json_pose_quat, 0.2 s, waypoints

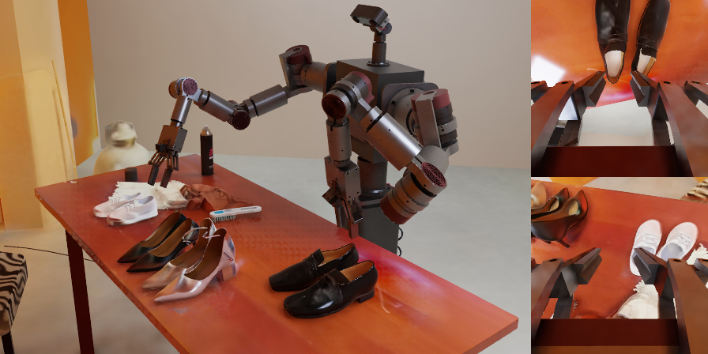R 630 -217 129, 43 35 -84, 51 -85 -10, 50. L 288 477 214, -24 -21 -95, 16 -97 18, 38. Camera 942 1676 840, -32 -88 -34, -94 34 0
{"right": {"position": [0.630, -0.217, 0.129], "rotation": [0.119, -0.927, -0.242, -0.260], "gripper": 0.050}, "left": {"position": [0.288, 0.477, 0.214], "rotation": [0.100, 0.985, 0.067, -0.127], "gripper": 0.038}}

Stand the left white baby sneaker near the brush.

{"right": {"position": [0.649, -0.231, 0.134], "rotation": [0.112, -0.920, -0.253, -0.278]}, "left": {"rotation": [0.101, 0.984, 0.064, -0.134], "gripper": 0.039}}
